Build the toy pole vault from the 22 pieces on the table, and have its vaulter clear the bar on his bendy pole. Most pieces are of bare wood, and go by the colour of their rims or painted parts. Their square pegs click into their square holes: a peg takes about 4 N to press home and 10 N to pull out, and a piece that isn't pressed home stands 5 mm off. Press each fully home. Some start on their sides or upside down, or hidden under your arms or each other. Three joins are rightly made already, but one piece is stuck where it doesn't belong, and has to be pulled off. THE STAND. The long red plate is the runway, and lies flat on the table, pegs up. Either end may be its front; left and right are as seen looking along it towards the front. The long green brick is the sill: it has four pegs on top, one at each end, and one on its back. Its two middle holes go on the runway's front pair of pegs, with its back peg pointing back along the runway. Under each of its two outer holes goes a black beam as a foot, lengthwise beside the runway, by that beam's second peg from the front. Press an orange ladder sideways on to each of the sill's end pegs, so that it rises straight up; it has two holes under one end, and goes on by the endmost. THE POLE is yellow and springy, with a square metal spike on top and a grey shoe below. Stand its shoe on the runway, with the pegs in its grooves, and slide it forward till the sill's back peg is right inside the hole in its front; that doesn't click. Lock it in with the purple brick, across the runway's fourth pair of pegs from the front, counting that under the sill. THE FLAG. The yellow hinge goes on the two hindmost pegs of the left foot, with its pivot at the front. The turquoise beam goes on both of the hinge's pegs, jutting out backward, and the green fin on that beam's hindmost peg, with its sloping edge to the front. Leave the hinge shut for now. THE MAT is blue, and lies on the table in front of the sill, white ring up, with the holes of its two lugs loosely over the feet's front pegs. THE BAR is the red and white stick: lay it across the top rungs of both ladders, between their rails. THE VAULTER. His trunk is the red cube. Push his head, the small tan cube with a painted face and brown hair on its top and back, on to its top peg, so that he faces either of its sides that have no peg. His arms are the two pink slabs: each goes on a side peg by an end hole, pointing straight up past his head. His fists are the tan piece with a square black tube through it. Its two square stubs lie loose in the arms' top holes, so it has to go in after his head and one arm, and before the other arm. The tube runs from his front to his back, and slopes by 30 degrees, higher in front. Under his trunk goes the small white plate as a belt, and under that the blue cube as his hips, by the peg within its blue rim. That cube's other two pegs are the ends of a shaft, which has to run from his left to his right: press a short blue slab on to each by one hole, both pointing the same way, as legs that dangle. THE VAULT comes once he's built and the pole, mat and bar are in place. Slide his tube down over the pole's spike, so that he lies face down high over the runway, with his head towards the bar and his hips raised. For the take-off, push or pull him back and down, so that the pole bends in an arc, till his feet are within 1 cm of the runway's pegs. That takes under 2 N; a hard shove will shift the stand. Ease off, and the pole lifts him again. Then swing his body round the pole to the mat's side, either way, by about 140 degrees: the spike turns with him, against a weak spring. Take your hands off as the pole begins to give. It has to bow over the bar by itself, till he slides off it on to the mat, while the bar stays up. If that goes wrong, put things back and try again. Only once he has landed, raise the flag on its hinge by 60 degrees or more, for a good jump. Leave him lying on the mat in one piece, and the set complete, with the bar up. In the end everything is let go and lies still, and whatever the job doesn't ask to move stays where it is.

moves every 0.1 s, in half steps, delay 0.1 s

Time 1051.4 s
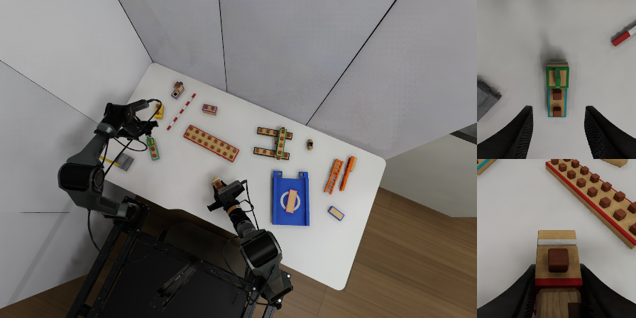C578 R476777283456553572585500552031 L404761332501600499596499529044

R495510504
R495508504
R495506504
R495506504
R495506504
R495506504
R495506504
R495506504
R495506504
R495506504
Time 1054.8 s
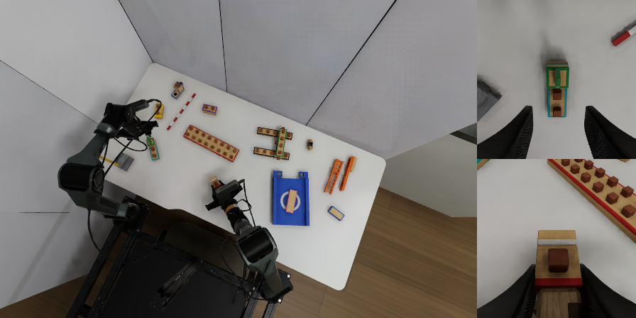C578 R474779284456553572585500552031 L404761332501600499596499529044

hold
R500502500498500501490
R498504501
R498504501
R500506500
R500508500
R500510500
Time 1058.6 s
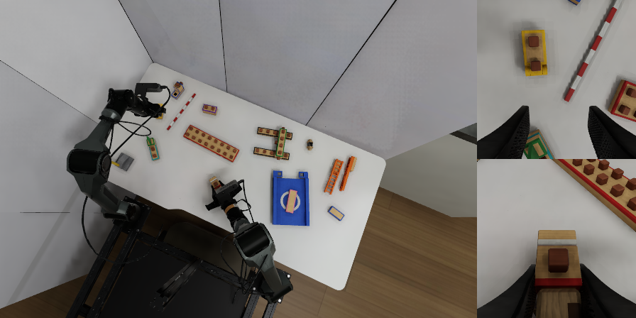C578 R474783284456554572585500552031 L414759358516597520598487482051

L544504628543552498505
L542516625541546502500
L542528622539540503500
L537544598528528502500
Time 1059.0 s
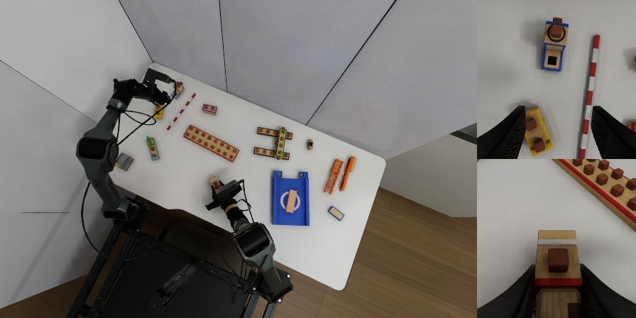C578 R474783284456554572585500552031 L420761378525590535588494452056

L534556576518516500500
L527540543510508499500
L518520521504504499500
L512504511
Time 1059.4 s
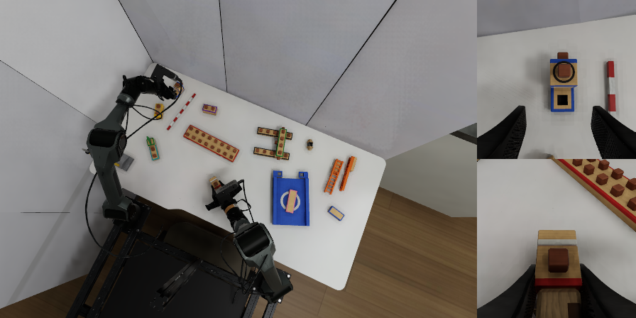C578 R474783284456554572585500552031 L424769389528587540583499444056

L509498508
L508500503
L508502503
L508502503
L508502503
L508504503
L507504502
L507504502
L507502502
L507502502
L507502502
L507502502
L507502502
L504502502
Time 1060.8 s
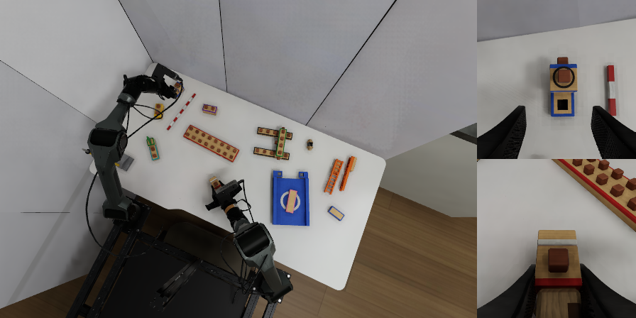C578 R474783284456554572585500552031 L424769390528587541583500444056

hold
hold
hold
L508522509
L516542518
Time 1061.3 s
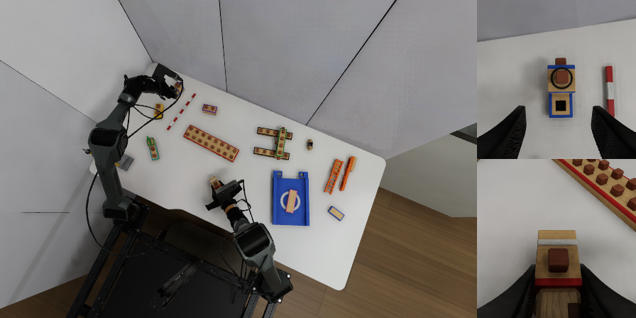C578 R474783284456554572585500552031 L425769390529587541583499444056

L520554520500498500500
L520552517
L515536514
L510526515
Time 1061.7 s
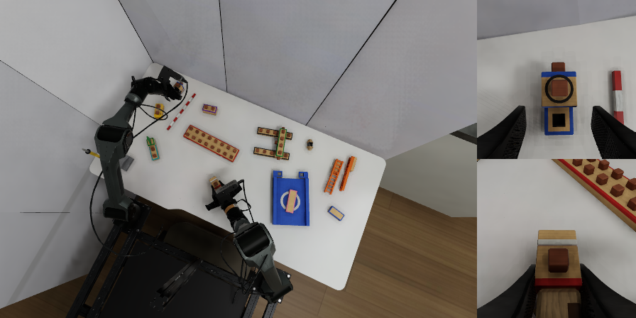C578 R474783284456554572585500552031 L428778392528587540582499443056

L509520516
L507518515
L505516512
L504510507
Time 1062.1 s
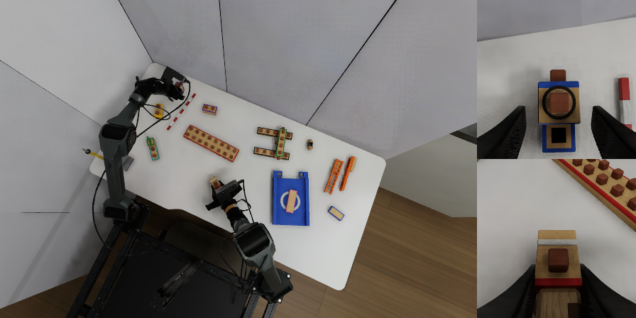C578 R474783284456554572585500552031 L429782395528587540582500443056

L504508507
L505510509
L505512509
L504512507
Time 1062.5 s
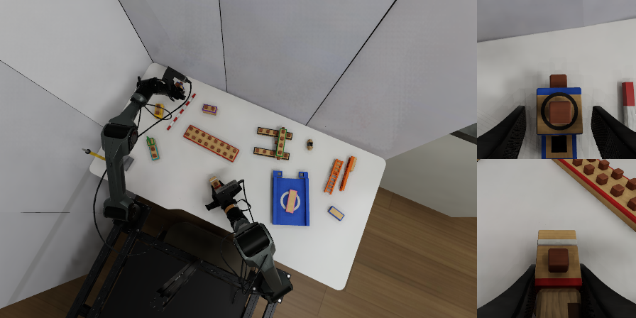C578 R474783284456554572585500552031 L430784396529587541582499443056

L502508506
L501502504
L500500503502496499460
L498498501502496499460
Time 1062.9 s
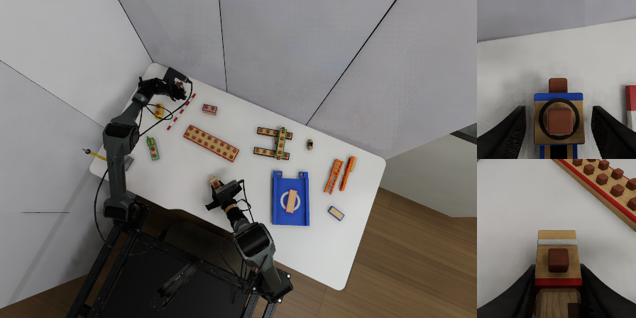C578 R474783284456554572585500552031 L431785396529587541582499443049

L498500501500498500460
L499500498499498498470
L500500497499498498470
L499500498499498498470
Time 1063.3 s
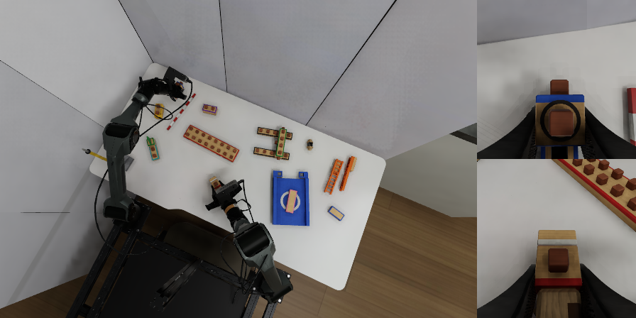C578 R474783284456554572585500552031 L431785397529586541583500444031

hold
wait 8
R500480500 L499484498
R500460500 L500466500
R517438496502494499490 L506446492501504502490
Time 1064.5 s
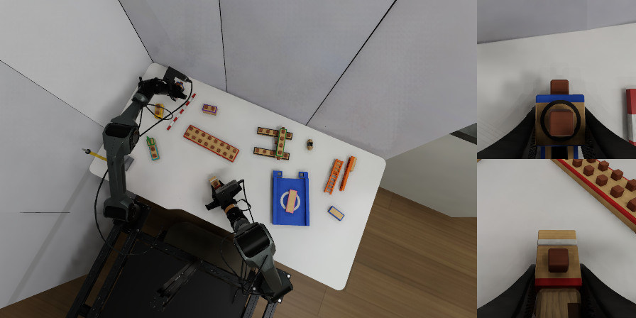C578 R474782285456553572585500552031 L431785397529587541583498445031

R535430491503488495490 L511426488503508503490
R557452475503476492490 L534420460502524506490
R570476461502468487490 L559428428499538508490
R568498438501460489490 L577446397496550511490
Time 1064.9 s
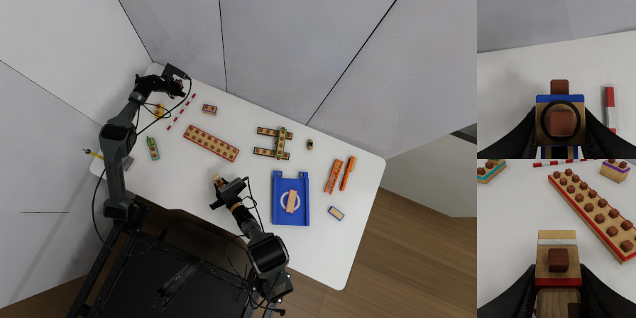C578 R480771284450551571581497559031 L433775394530587540581498441031

R560508425498456491490 L585460382496556511490
R541510407495454497490 L580472373497558508490
R526506398491452502490 L576478371495560507490
R496504422491462505490 L568482368497560505490
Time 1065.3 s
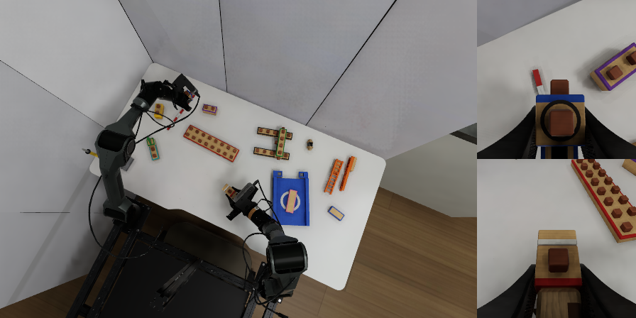C578 R490772273437554556565495576031 L445769375536589527561500420031

R471500448492470507490 L564484366498558504490
R473498475495484504490 L557488361500558503490
R485498489497492503490 L555490358498558501490
R493500495 L546494355498558501490
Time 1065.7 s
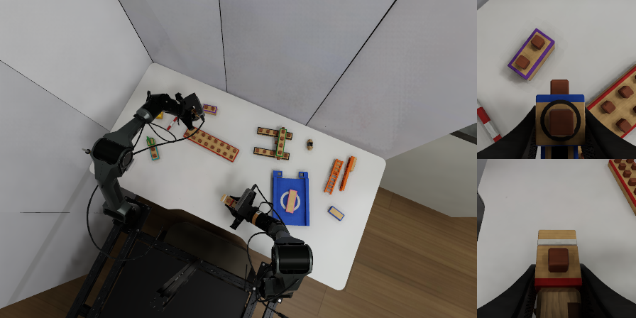C578 R489772265428554544552499585031 L455766353541590514533499406031

R496500498 L541494354499558498490
L534498352499558498490
L528500352500558497490
L521502350499558496490
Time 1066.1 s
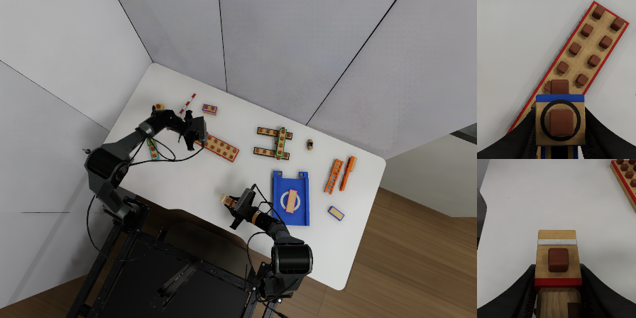C578 R488771265428554544552500586031 L461766330543590500504498400031

R497502497 L517504348499556496490
L513506349499556496490
L507508349499554493490
L507512354499552493490
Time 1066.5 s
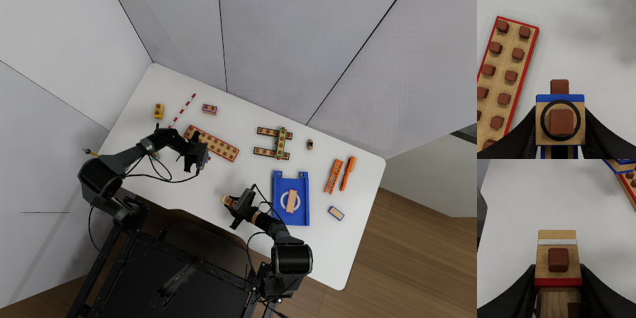C578 R488771265428554543551500586031 L463767306543589485474497404031

L508516359501548492490
L518518387502536493490
L524518411500524494490
L528516444502514496490
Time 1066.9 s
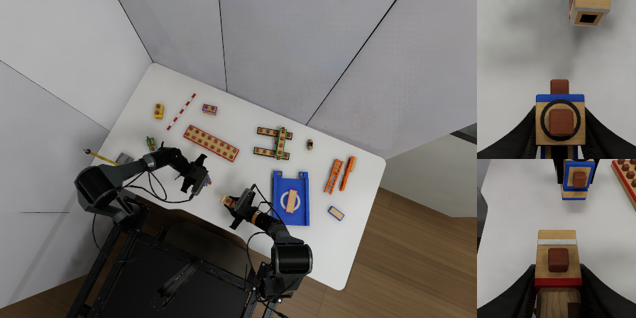C578 R488772265428554543551500586031 L465769284541587474451497413031

L526514462502506499490
L523516472
L522520473
L513516481
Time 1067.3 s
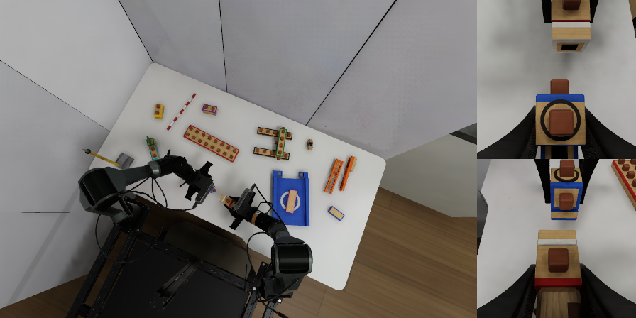C578 R488772265427554543551500586031 L469771278542587474448500415031

L506510489
L502506493
L500504494
L500504494
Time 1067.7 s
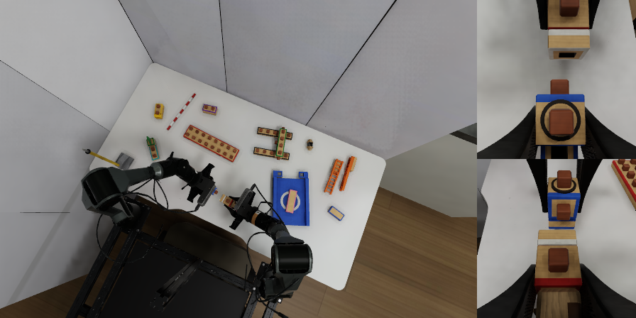C578 R488772265427554543551500586031 L471772277542587474448499414031

L500504494
L500506494
L499504496
L499504496
L499504496
L499504496
L499504496
L499504496
L499504496
L500502497
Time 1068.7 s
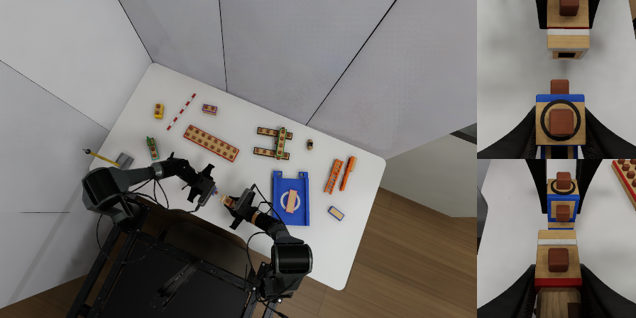C578 R488772265427554543551500586031 L471772277542587474448499414031

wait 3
L503502495
L506502492500500497490
L509502492
L509502492500498497490
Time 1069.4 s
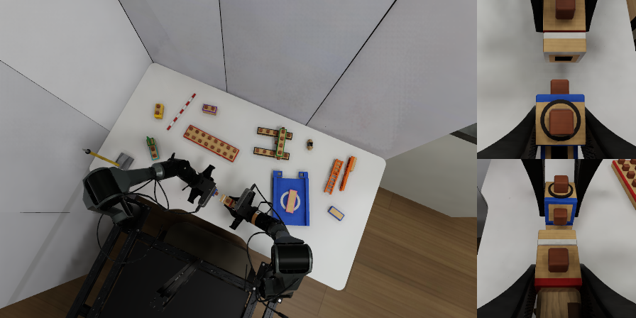C578 R488772265427554543551500586031 L471773276542587473448499415031

L506504489
L506506489
L503506492
L499504496
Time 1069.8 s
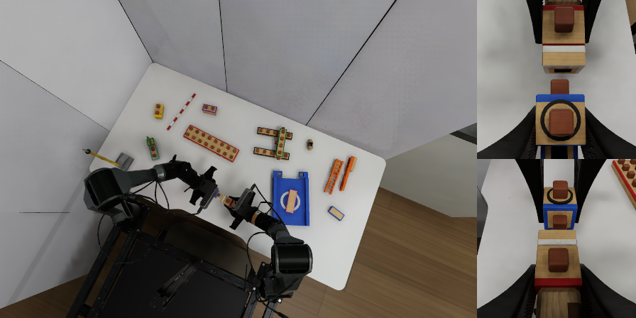C578 R488772265427554543551500586031 L473773274543586474448500414031

L497504500
hold
hold
hold
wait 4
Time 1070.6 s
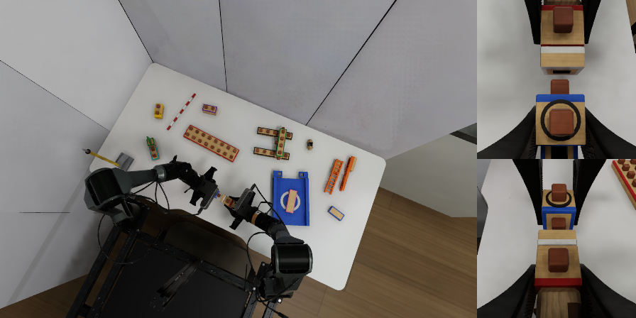C578 R488772265427554543551500586031 L473773274543586474449499414031

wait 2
L502500499
L503502497
L505502496
L506504495
L505502493
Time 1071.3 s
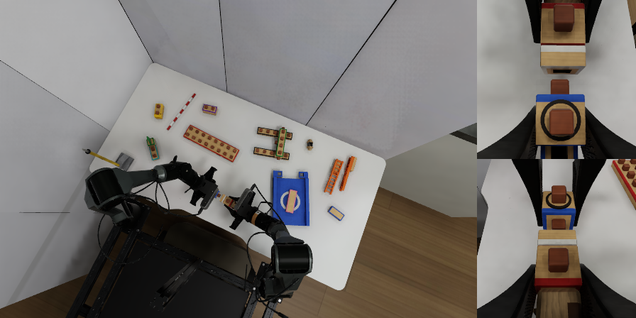C578 R488772265427554543551500586031 L473774274543587474449499414031

L505500496
L503498497
L503498497
L503498497
L503498497
L503498497
L503498497
hold
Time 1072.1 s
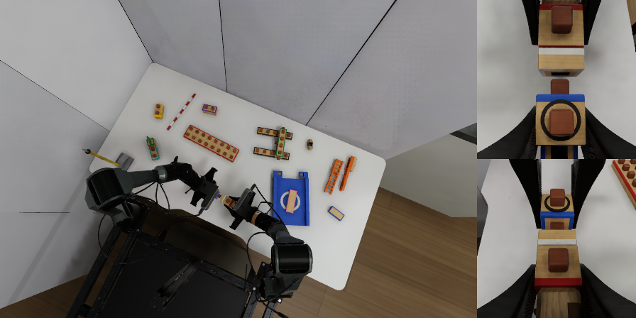C578 R488772265427554543551500586031 L474774273543587474449499414031

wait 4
L503500500
L504500499
L504500499
L507500499
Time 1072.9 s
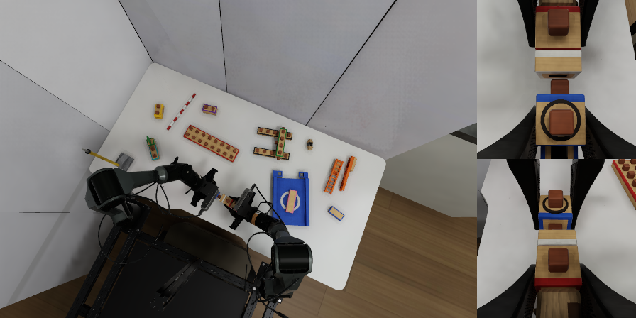C578 R488772265427554543551500586031 L474774273542587474448499414031

L510500499
L513498497
L513498497
L511496498
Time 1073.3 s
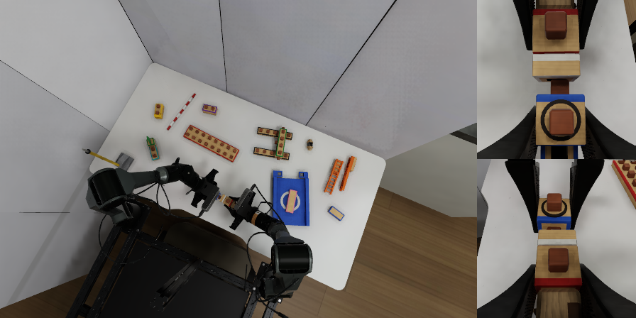C578 R488772265427554543551500586031 L474775272542587473448499415031

L511496501
R500498503 L511494501
L511494501
L511494501
L511494501
L511494501
L511494501
L508494501
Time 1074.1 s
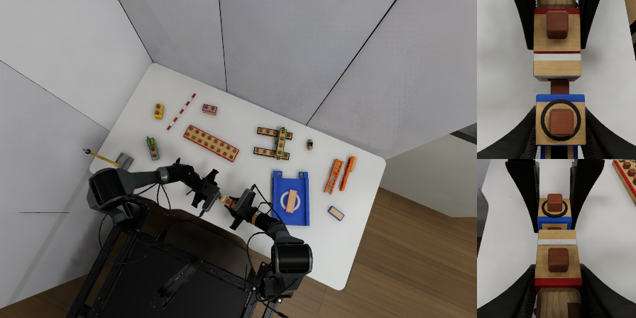C578 R488772264428554543551501586031 L475775272542587473448499415031

L508494501
L507494499
L495496504
L488500508
L485500507
L484492512
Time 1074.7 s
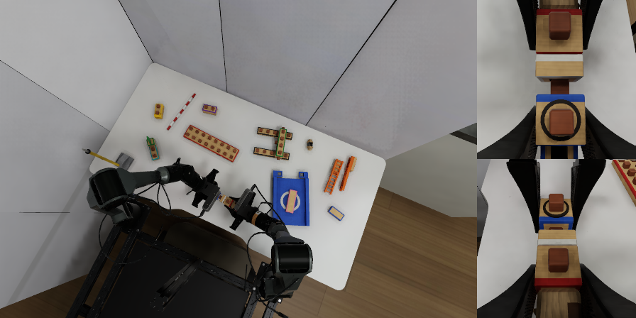C578 R488772264428554543551501586031 L475775272542587474448499414031

L479486515
L477484517
L476486515
R504502502 L476490512
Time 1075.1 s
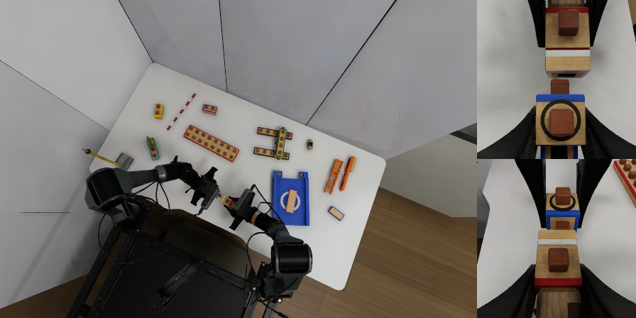C578 R488772264427553543551501586031 L474773274543586474448500414031

R504502502 L481492508
L484494503
L486496502
L487496500
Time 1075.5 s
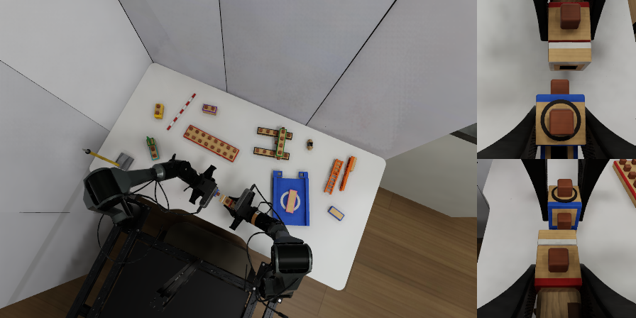C578 R488772264427553543551501586031 L473772275543586474448500414031

L487498500
L487498500
L487498500
L487498500
L487498500
L489498499
L490500498
L490504498
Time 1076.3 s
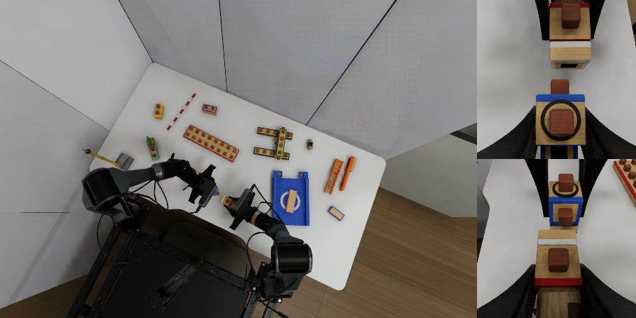C578 R488772264427553543551501586031 L472772276543586474448500414031

L493504498
L493504498
L492504497
L492504497
L493504498
L493504495
L493504495
L493504495
L493504498
L493504498
L495504497
L495504497
L495502497
L496502498
L496502498
L499504496
L501506492
L502508490
L502510490497498503490
L504512489
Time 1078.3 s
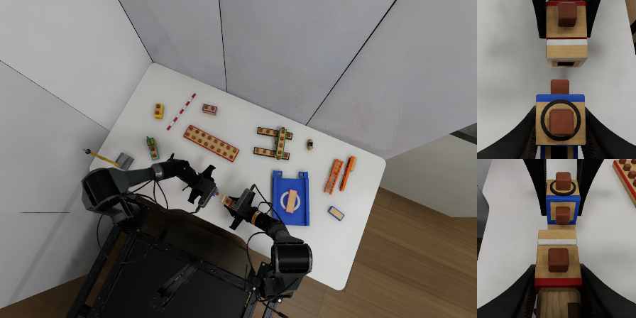C578 R488772264427554543551501586031 L472772275543586474448500415031

L504514489
L503514492
L500512494
L499512496
